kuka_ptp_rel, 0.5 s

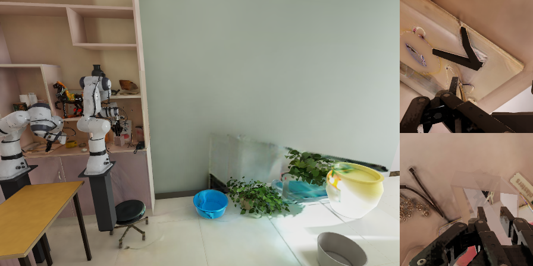R joints -20 7 19 -139 -8 148 25, 503 -315 114, 5 -2 -100, 38 93 -1, 25. L joints 63 -69 -116 -157 -68 151 -107, 375 304 46, 25 59 -77, -83 -28 -48, 86. Camera -1484 -930 711, 95 -12 -29, -12 -99 0

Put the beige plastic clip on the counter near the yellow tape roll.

R: GRIP(24.9)
L: PTP_REL {A1 9.30, A2 -5.33, A3 -3.13, A4 2.77, A5 7.23, A6 -0.52, A7 14.41}
L: GRIP(85.9)
